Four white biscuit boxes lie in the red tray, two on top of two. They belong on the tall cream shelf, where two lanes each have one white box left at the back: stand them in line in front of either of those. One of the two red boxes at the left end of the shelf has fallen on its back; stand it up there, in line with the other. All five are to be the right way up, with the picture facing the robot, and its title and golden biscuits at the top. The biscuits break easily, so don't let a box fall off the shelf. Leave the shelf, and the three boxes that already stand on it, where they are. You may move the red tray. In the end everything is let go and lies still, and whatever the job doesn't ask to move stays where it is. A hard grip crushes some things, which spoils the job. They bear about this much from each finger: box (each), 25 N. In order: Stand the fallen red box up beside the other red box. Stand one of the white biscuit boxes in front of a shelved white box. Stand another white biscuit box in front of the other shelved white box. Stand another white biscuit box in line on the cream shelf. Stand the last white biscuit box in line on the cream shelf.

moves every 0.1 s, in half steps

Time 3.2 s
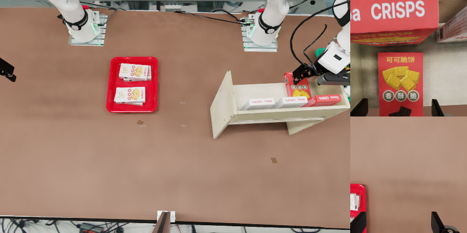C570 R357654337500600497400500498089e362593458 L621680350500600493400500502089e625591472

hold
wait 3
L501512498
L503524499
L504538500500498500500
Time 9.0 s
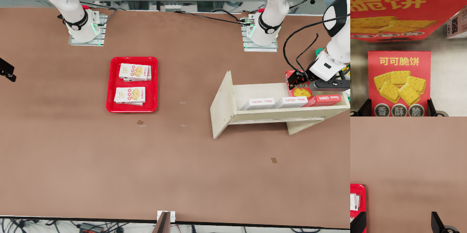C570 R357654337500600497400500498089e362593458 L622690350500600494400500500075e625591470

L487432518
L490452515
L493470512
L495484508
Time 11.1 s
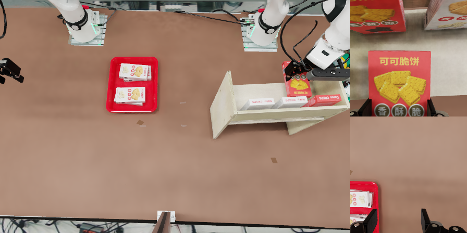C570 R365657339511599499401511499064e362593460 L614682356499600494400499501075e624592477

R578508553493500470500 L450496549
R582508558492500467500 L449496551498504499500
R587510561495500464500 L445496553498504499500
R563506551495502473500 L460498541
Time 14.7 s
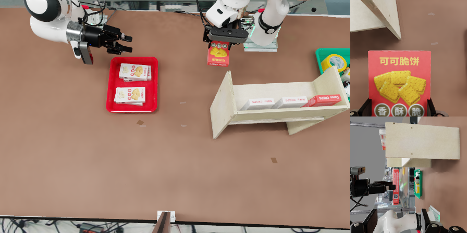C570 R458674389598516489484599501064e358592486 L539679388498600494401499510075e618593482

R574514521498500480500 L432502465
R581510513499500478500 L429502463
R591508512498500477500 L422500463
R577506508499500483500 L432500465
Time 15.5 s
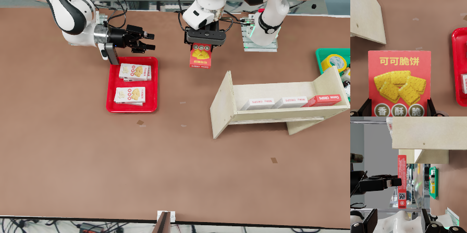C570 R480677395599502489498600500064e367591472 L521678385499600492401499510075e613593467

R586500483499500494500 L432500465
R579500479 L437500465
R576498477 L441500466
R569500480 L446500469
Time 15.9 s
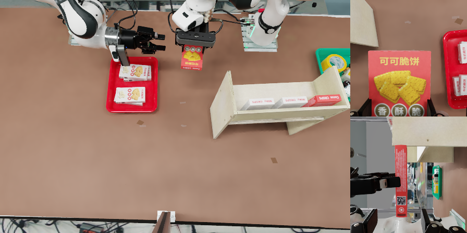C570 R490677394599500490500600500064e371592466 L513678383498600492401499510075e610594460

R557500481 L458500473
R548502483 L465500473
R541500483 L471500475
R538500484 L473500476
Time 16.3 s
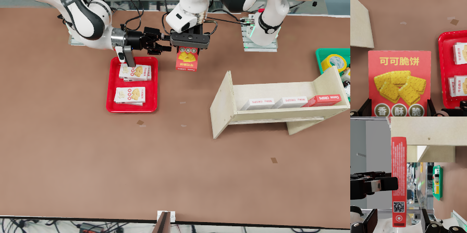C570 R496677393600500490500600500064e374593463 L509678381498600493401499510075e608595455

R536500485 L474500477
R535500486 L476502478
R535500486 L476502478
R535500486 L477502476
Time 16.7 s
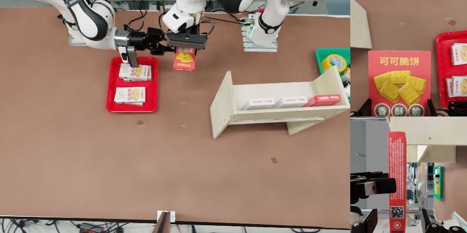C570 R499677392600500490500600500064e376593462 L507678381498600493401499510075e607596452

R529500488 L481502478
R524500489 L485502479
R516500489 L489502479
R514500490 L491502480
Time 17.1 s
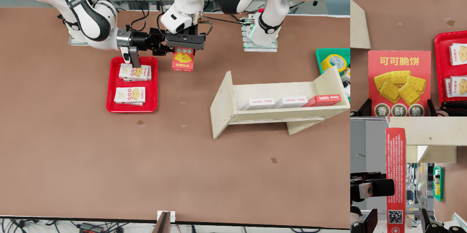C570 R501677392599500490500600500064e377594460 L506678380498600493401499510075e607596451

R513500491 L491502480
R509500494 L492502483
R505500496 L493504489
L496502495
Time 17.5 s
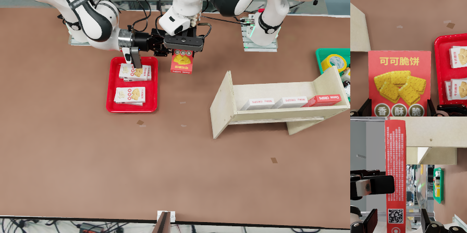C570 R502677391599500489500600500064e377594460 L504678378499600493401499511075e606597448

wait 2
L503498502
L504498500
L504498500
L504498500
L504498500
L504498500
L504498500
L504498500
L504498500
L504498500
L504500500
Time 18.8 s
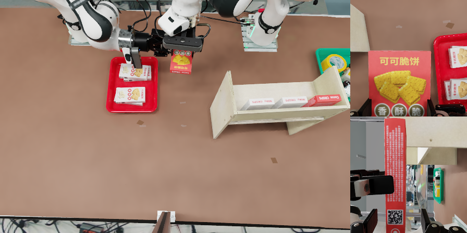C570 R502677391599500489500600500064e378594459 L504678378499600493401499511075e606597448

L504500500
L504502500
L504504500
L504504500
L503504502
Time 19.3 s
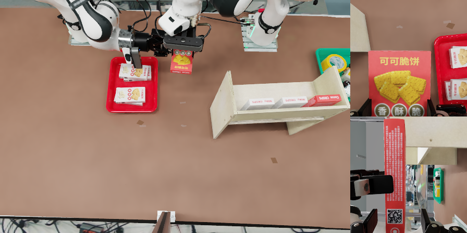C570 R502677391599500489500600500064e378594459 L504678378499600493401500511075e606597448

hold
hold
hold
hold
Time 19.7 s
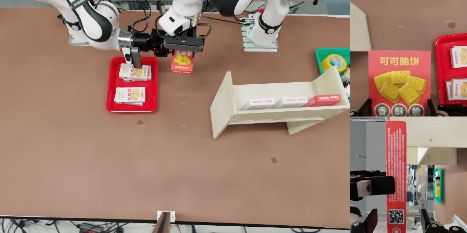C570 R502677391599500489500600500064e378594459 L505678378499600492401500511075e606597448

hold
hold
L497500498
R497500501500500500460 L497500498
R497500501500500500460 L497500498
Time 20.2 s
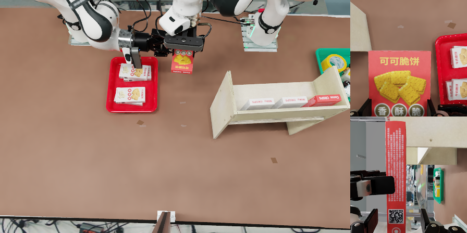C570 R502677391599500489500600500055e378594459 L505678378499600492401500511075e606597448

R497500501500500500460 L497500498
R497500501500500500474
R497500501500500500489
R499498502
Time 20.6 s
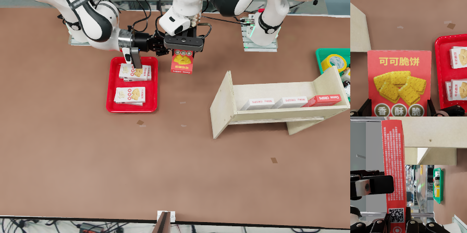C570 R502677391599501489499600500022e378594459 L505678378499600492401500511075e606597448

hold
hold
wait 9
L500502500500502500514
L500502500500502500514
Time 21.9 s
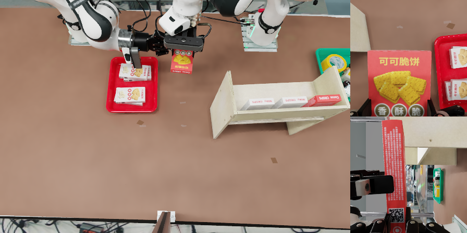C570 R502677391599501489499600500022e377594460 L505678378499600492401499510082e606597448

L500502500500502500513
hold
hold
hold
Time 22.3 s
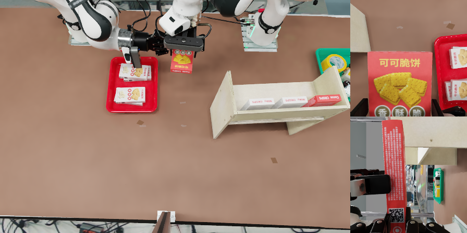C570 R502677391599500489500600500022e377594460 L505678378499600492401499511089e606597448

hold
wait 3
L499480502
L499462502
L498440503503510499500
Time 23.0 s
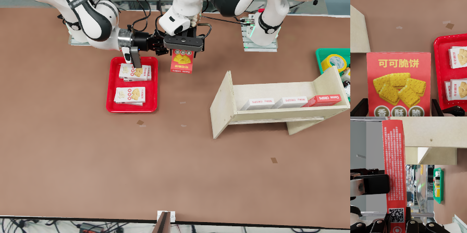C570 R502677391599500489500600500022e377594460 L504677378498600492401499512089e606597449

L501420506503518499500
R500502500493500500500 L505418510504530498500
R500502500487500501500 L508426514504536498500
R500502500475500503500 L509440515505540496500
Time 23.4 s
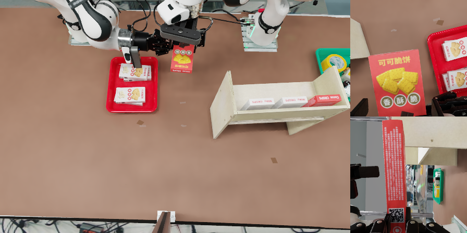C570 R502677391599500489499600497022e377594460 L504667379497600493404498527089e606597449

R501502498465500504500 L509452515505542496500
R501502498456500503500 L509458515505544496500
R501502498450500504500 L509458515505544496500
R501502498447502505500 L510458514507544497500
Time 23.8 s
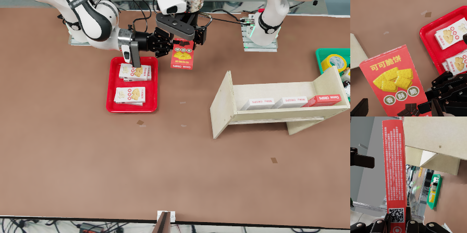C570 R502677391599500489497597476022e377594460 L504662380496600495413499549089e607596450

R501502498447502505500 L512456515507544497500
R499502497446502507500 L510456514507544497500
R499502497446502507500 L510456514505544496500
R499502497446502507500 L510458514505544496500
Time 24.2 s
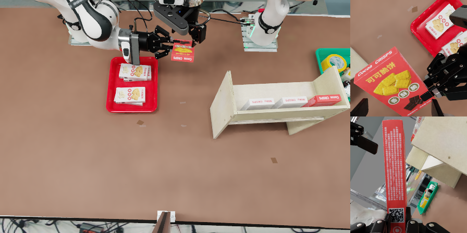C570 R502677391599500489495587451022e377594460 L505658382496600497427499568089e607596450

R499502494446502507500 L509458513507544497500
R499502494445502505500 L509458513507544497500
R499502494445502505500 L507460511508544498500
R499502494445502505500 L507460511508544498500
